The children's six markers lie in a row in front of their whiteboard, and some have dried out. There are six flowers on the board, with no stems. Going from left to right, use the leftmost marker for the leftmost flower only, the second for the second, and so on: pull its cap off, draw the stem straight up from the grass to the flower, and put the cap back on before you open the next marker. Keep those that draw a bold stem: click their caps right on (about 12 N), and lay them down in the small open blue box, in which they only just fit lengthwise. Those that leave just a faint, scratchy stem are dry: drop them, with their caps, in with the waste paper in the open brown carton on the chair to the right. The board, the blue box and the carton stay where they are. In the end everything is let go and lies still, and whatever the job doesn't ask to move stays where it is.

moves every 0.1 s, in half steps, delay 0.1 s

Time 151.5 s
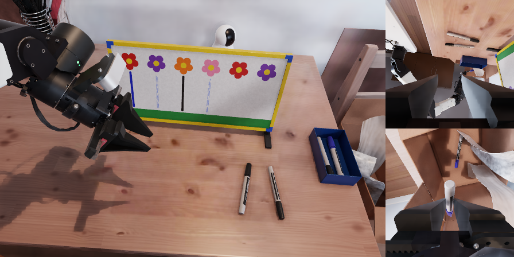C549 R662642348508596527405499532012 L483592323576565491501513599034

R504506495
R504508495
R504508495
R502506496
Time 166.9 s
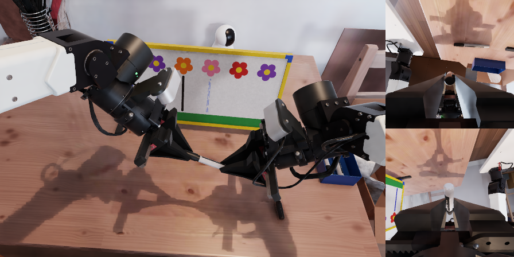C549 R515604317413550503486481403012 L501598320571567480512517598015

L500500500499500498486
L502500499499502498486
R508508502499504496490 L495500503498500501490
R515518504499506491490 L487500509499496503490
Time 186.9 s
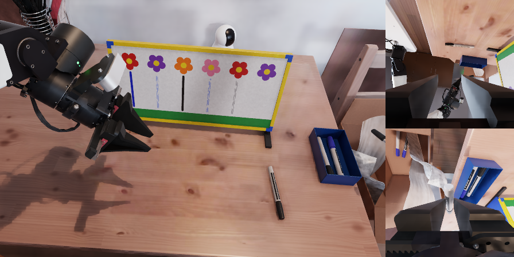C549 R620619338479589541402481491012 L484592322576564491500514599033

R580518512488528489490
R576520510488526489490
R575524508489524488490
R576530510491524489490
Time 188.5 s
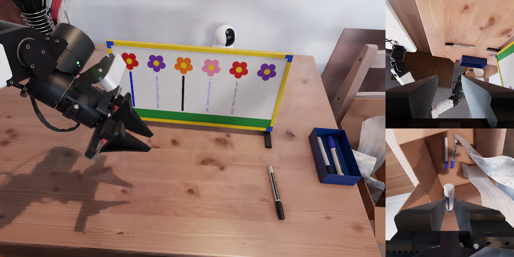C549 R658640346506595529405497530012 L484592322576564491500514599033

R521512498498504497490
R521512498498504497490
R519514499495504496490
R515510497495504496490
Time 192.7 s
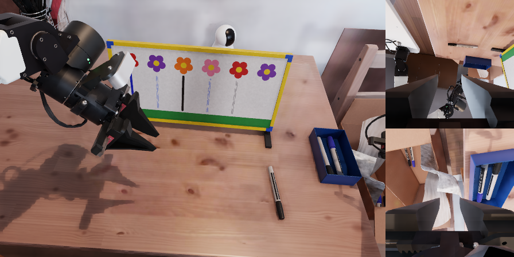C549 R613626339507591540403498523033 L486592323574565486505515599033

R457496493506500498500 L503500501
R443496487506498498500 L504498499
R426492487506496498500 L506500501500502500500
R455494494506498498500
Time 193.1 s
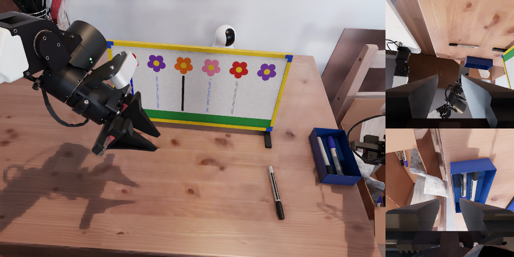C549 R602625337507590543402498521033 L487592323574565485506515599033

R457494493506500498505 L503500501
R443496487506498498505 L503498501498502501500
R425494485506496498500 L504500499
R454494492506498498500 L503502501
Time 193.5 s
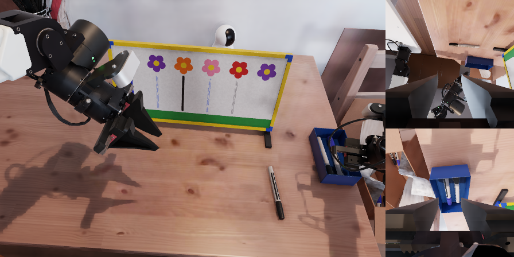C549 R591624335506589545402497518037 L487592323574566484507515599033

R458496487506500498500 L503500501498504501500
R446496483508498497500 L504500499
R429496480508496497500 L504500499
R459496489506500498500
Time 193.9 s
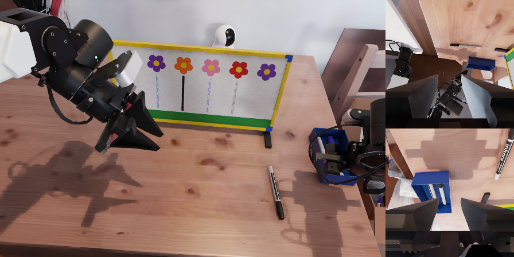C549 R580624331505587548401498515038 L488592323573566483508516598033

R460498483509500499500 L503500501
R447500475512496497500 L504500499498502501500
R434500469512494497500 L504500499498504501500
R463496484509498499500
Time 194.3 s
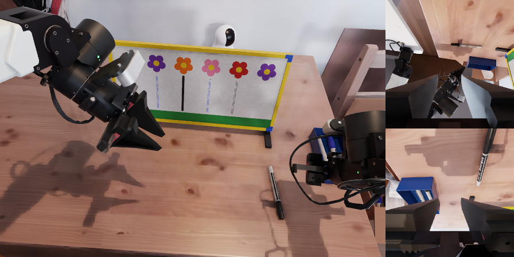C549 R570624327504585552401498512038 L488592323573566482509517598033

R467500479511498498500 L503500501
R459504467515494497500
R457504464515494497500 L503500501500502500500
R468500473513496498500 L503500501
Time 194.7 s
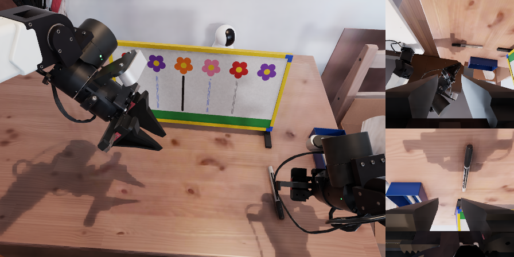C549 R561625321503582557400498507038 L489592323573566481510517598033

R476506482511498498500
R481510486509498499500 L504500499498502501500
R486510490509500499500
R488506493509500499500
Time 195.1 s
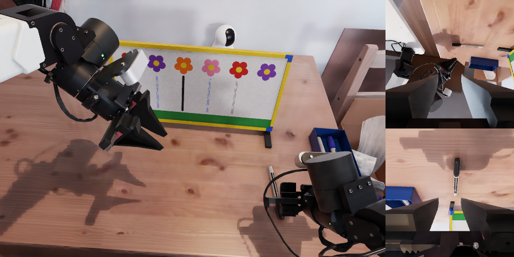C549 R556628317502580560400499504038 L489592323572566480511517598033

R492504496507500500500
R492502496507500500500
R492504496506500498500
R492504496506500498500 L503500501500502500500
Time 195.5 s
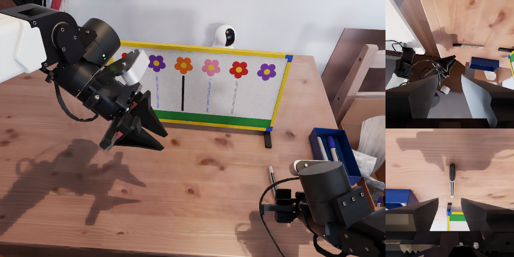C549 R554630315501578562400499503038 L489592323572566480511518598033

R495504496506500498500
hold
hold
R501496502
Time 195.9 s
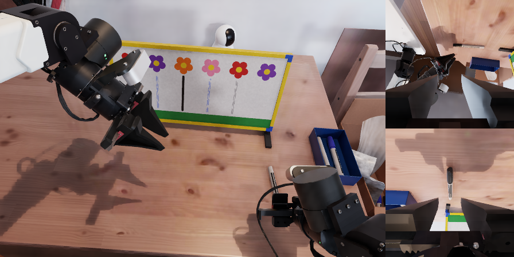C549 R553631314501577563400500502038 L490592323572566479512518598033

R501496502
hold
hold
hold
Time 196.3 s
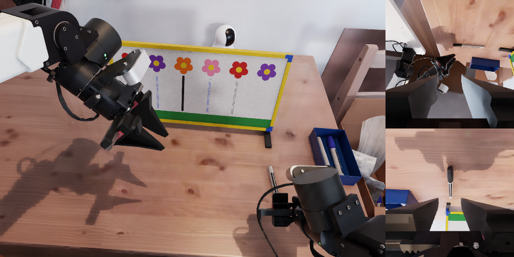C549 R553630314502577564400500503038 L490592323572566479512518598033

hold
R499520503
R501540504
R501550504
R498548508
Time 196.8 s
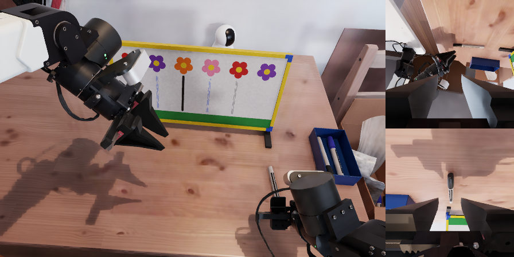C549 R554635314502577564400500503038 L490592323572566479512518598033

R497542509
R497538509
R496524508502498503494
R496514505501496502494
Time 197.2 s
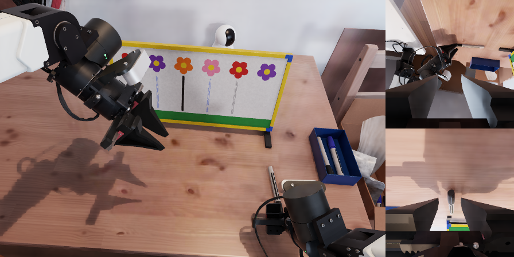C549 R554644315503577564400500504037 L490592323572566479512518598033

R497506502501496502492
R497504499500498500495
hold
hold
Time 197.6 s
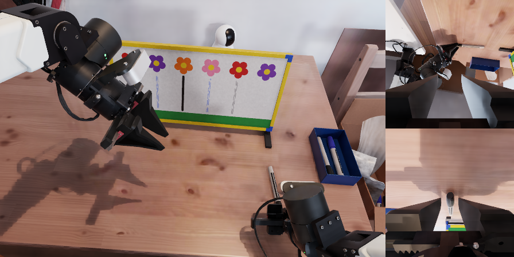C549 R553645316501576565400499503029 L490592323572566479512518598033

hold
hold
R502502499500500500471
R500502500500500500471
R500502500498500501485
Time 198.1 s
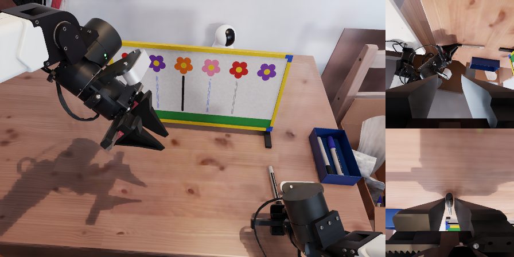C549 R553645316501576565400499503015 L490592323572566479512518598033

R502502499497500499486
R502502499497500499486
hold
R499476498500494500490 L497500499
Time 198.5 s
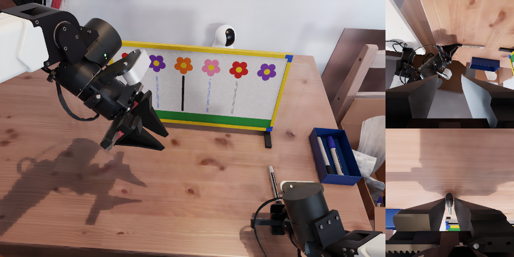C549 R553645316501576565400499503014 L490592323572566479512518598033

R496450498501490502490
R487444502503482505490 L496500501
R479452502502474506490 L494500499
R471462500503466508490 L493498500
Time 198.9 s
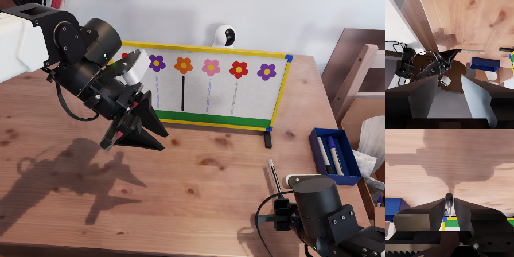C549 R552637316495575565400497496014 L490592323572566479513518598033

R465464502505462511490 L493498500
R460464505507458510490 L493498500
R457460507508458512490 L496498501
R456460505508458512490 L496498501
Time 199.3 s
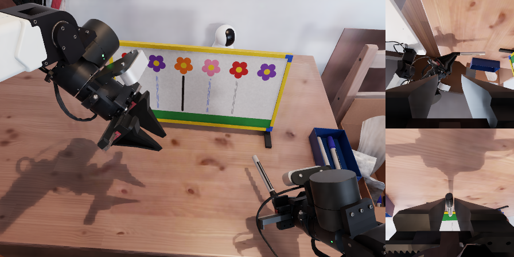C549 R546631316476574563404491473014 L489593323572566479513518598033

R456460505508458512490 L494498499
R455460504511458512490 L493498500
R456460503511458512490 L494498499
R458460502508458512490 L494498499
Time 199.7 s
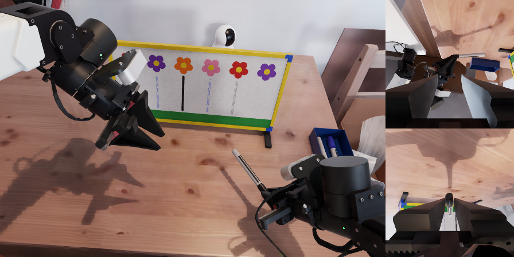C549 R539625316455569557414486450014 L488592323572566479512518598033

R456460503508458512490 L494498499
R455462501508456512490 L494500499
R457462500509456513490 L494500499
R458460499509458513490 L493498500
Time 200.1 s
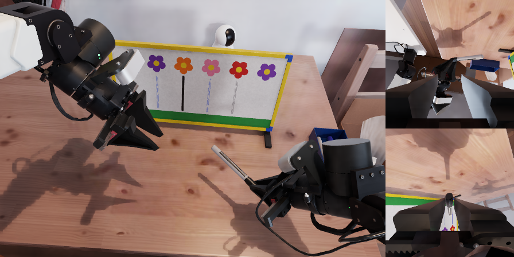C549 R532619317438563546430482431014 L487592323572566479512518598033

R458460499509458513490 L494498502
R458460499509458513490 L496498501
R457460497507456514490 L496498501
R472472494507472510490 L496498501
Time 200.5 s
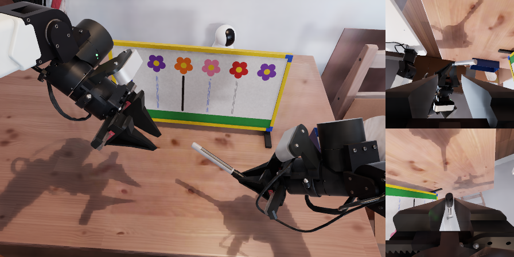C549 R524613318424557530451480415014 L486592323572566479512518598033

R477476494506474508490 L496498501
R474474498506474508490
R472472497505472511490 L497498499
R481480493503482508490
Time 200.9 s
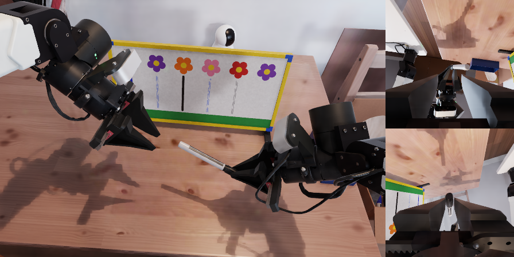C549 R520609318417553519466480408014 L486592323572566479512518598033

R484482494503484508490
R482482495504484507490 L497500499
R482480495503482508490
R482480495503482508490
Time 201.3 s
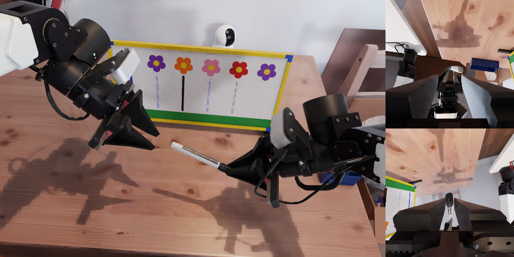C549 R518607318415551512475481405014 L486592323572566479512518598033

R482480495503484508490 L497500499
R484482494503484508490
R488484493502488506490
R491490494502494506490
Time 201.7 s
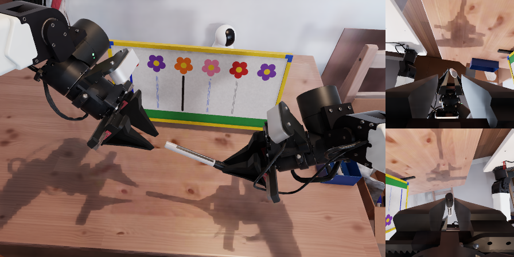C549 R516605318413549506483481403014 L485592323572566479512518598033

R494490494502496506490
R495490496501496504490
R495492496
R495492496
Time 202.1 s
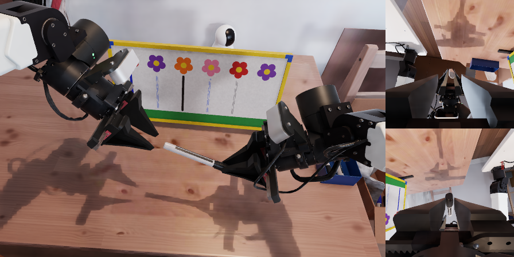C549 R515604317413548505484481403014 L485592323572566479512518598033

R496494498
R497496499
hold
hold
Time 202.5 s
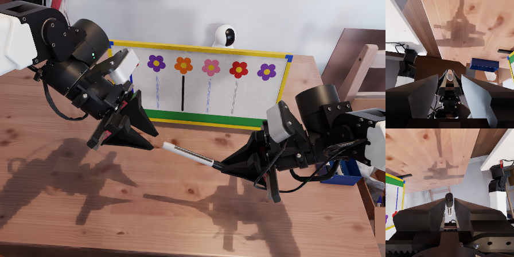C549 R515604317412547504485481403014 L485592323572566479512518598033

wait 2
R500500500501500502490 L517506496
R500500500501500504490 L532512493
L543514493
L543514496
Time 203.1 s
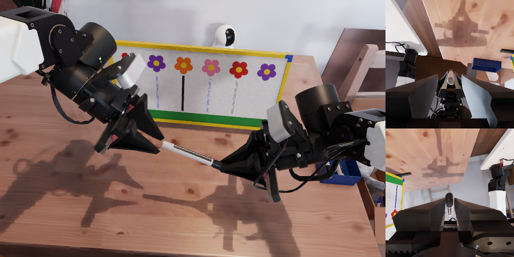C549 R515603317411546504486482403014 L489593321572566478513518597033

L539514498
L533516499
L523514502502498503493
L515510504502498503493
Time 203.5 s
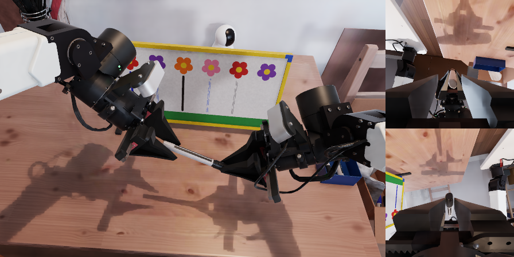C549 R515604317411546504486482403014 L496595320572565478514518597032

L506508506502498503495
L503506505
L501506504501500502473
L501506504501500502474
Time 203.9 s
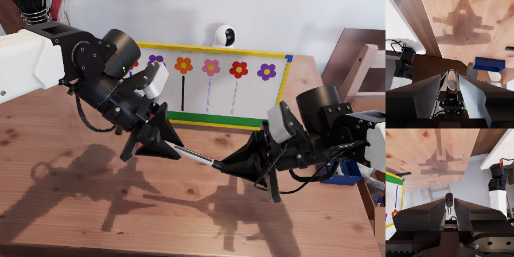C549 R515604317411545504486482403014 L497596320572566478513518598020

L502506503501498502487
L502504503501500502489
L499504503501500502489
L501504502501500502489
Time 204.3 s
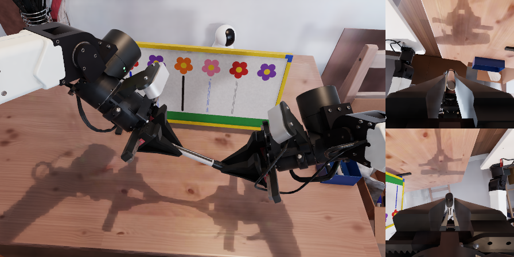C549 R515604317411545504486481403014 L497596320572566479513518598012

R506504501501502497490 L493502504502498503490
R513512501498504494490 L487502509502496506490
R518518502497506492490 L483504511502496506490
R521522503495508489490 L479504512503496508490
R524526503496508486490 L476504511503494508490
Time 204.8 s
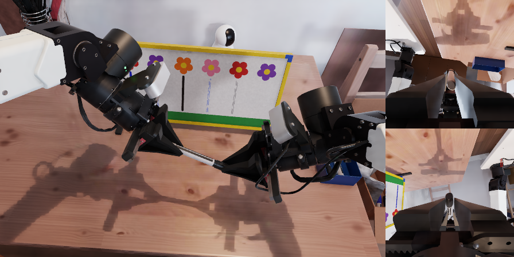C549 R515604317411545505486482403014 L497596320572566479513517598012

R527530504496508486490 L474506512503494508490
R531534506494510484490 L471506514502492511490
R532536508495512482490 L468506517502492511490
R537538504495510482490 L462504515502492511490
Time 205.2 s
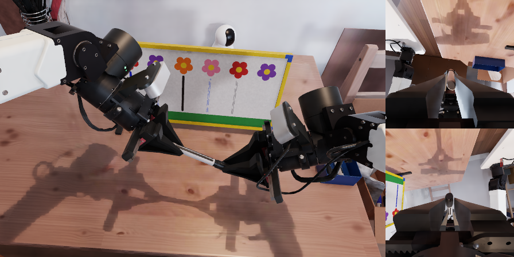C549 R516604317411545505485482403014 L497596321572566479513517598012

R540536502494510484490 L459500515501494509490
R522510490498498501490 L475486502500502500490
R523500487502494506490 L476478497498504494490
R512492485501492509490 L486480493497506492490
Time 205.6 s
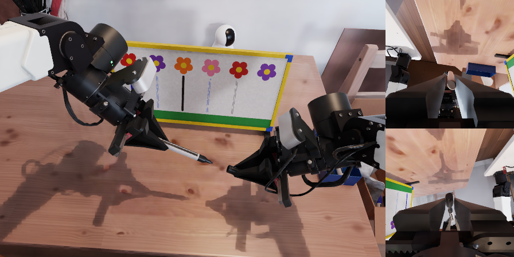C549 R522608317414550508481481404014 L490596323569570482509517598012

R502488484502492511490 L497482488498506489490
R502492489502498506490 L518500502503490486490
R508496494498504501490 L535518517507474486490
R511500498499508498490 L548522533512466482490
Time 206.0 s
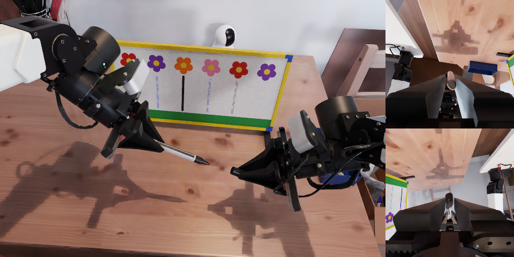C549 R523606315411545506485483403014 L490597322572567484507516598012

R511502498498508497490 L550524539515462483490
R512504499498508497490 L547524541513460484490
R514504500498510497490 L548520543515460483490
R514504500498510497490 L548520543515458483490
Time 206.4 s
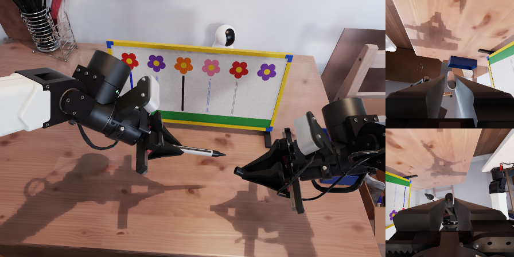C549 R525605315411545510481484403014 L498605327578562505486510599012

R513504501499510496490 L547518541515458483490
R512504499498510494490 L545516542515458483490
R512504499498510494490 L545518542515460483490
R514504500498510497490 L549524544515460483490
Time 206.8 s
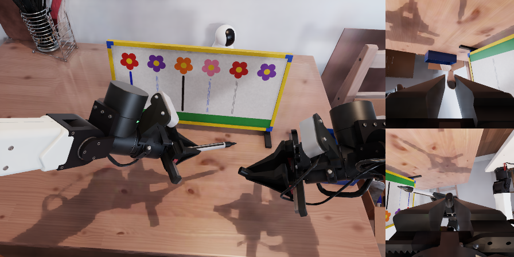C549 R526605315412546514476485404014 L506612333578555530462504593012

R514506500498512497490 L551526548517460482490
R510506501498508497490 L533510536513472487490
R508504502498508497490 L532508534511474488490
R511504502498508497490 L543520539513472487490
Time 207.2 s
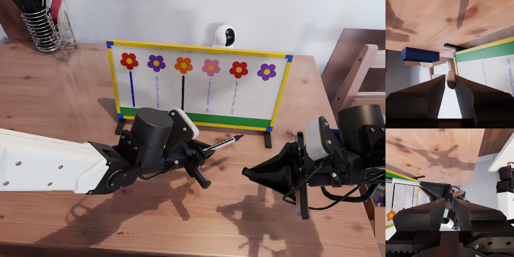C549 R528605314413546518472485405014 L514618338573547549445501583012

R511504502498508497490 L540522531511474488490
R510504501499508496490 L538516535511474488490
R510504501499508496490 L540514538513472487490
R510504501498508497490 L537520533511474488490
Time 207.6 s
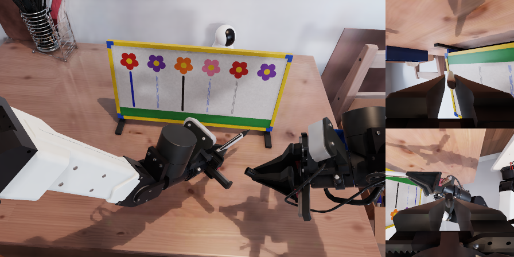C549 R529605314414547521469486406014 L522625344567541562432499574012

R508506502498506497490 L522506522508484490490
R507506503498506497490 L516498521506486491490
R507504503498506497490 L518500519506486491490
R506504501498504497490 L518508517506486491490
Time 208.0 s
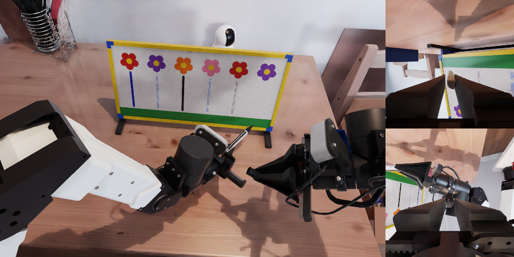C549 R530605314415547523467486407014 L527629347561536570425499566012

R506504501 L514506514506488494490
R504504499498504497490 L512502514506490494490
R504502499 L511500512506492494490
L509502511504492495490
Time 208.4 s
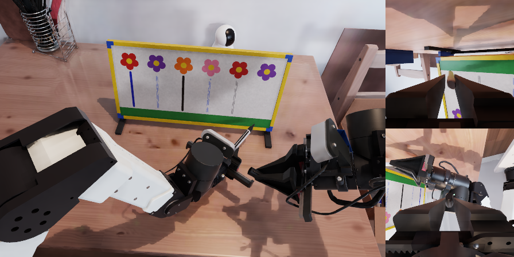C549 R531605314416549524465486407014 L530632349558534575421499562012

R503500501 L509500511504492495490
L509502511504492495490
L506498508504494495490
L502496506
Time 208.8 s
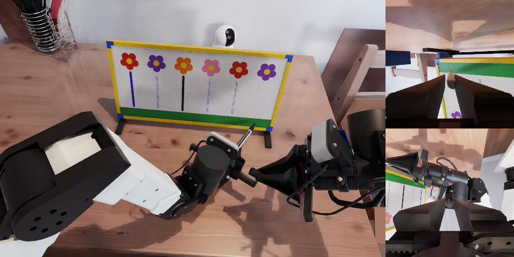C549 R531605314416549524464485408014 L532633350555532577419499559012

L501492504
L502494503
L501494504
L499494503
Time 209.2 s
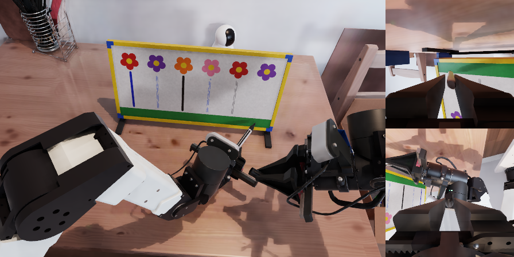C549 R531605314416549524464485408014 L532633351555531578418499558012

L499496503
hold
hold
hold
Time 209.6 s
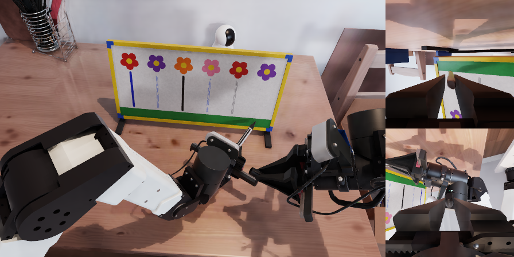C549 R531605314416549525464486408014 L532633351555530578418500557012

L502510513
L503520527
L501520526
L501512519
L498492518
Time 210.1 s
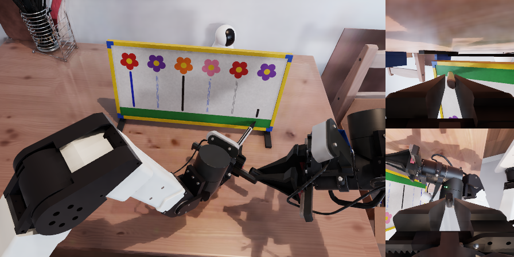C549 R531605314416549525464486408014 L533635354556530578419501558012

L493474519
L491448526
L491422530
L492434527503494498490
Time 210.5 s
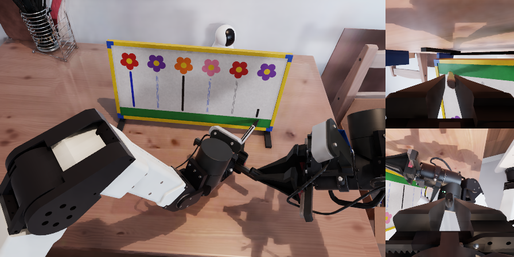C549 R531605314416549525464486408014 L534631355557532576420500560012

L491438526
L489436527
L489442524
L489434527502494499490
